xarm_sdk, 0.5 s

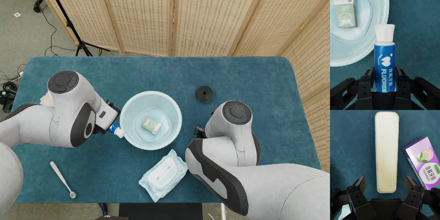R 414 -174 94, 0 0 -100, -44 -90 0, 70. L 452 230 141, 1 0 -100, -88 48 -1, 35. Camera 240 -12 856, 36 2 -93, 6 -100 0
right.set_servo_cartesian([413.6, -173.7, 93.7, 179.9, 0.2, -26.1])
right.set_gripper_position(702)
left.set_servo_cartesian([451.9, 230.4, 141.1, -179.3, 0.1, -118.6])
left.set_gripper_position(354)

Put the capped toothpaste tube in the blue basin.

right.set_servo_cartesian([413.5, -173.7, 93.7, 179.9, 0.2, -26.1])
right.set_gripper_position(703)
left.set_servo_cartesian([465.4, 154.7, 143.4, -180.1, -0.2, -118.0])
left.set_gripper_position(0)
